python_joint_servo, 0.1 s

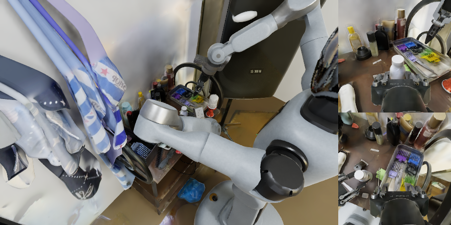R joints -119 -61 66 103 145 -36 24, 517 -155 133, 27 8 -96, 42 -91 5, 47. L joints 151 69 -72 -116 -113 -27 -53, 494 -33 57, 74 -35 -57, -42 -91 0, 43. Camera 61 533 917, 45 -46 -77, -72 -69 0
right.servo_j([-2.075, -1.069, 1.151, 1.798, 2.532, -0.624, 0.417])
right.gripper.move(0.047)
left.servo_j([2.627, 1.201, -1.251, -2.033, -1.972, -0.475, -0.917])
left.gripper.move(0.043)

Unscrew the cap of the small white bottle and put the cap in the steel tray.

right.gripper.move(0.046)
left.servo_j([2.639, 1.207, -1.244, -2.038, -1.959, -0.488, -0.929])
left.gripper.move(0.025)
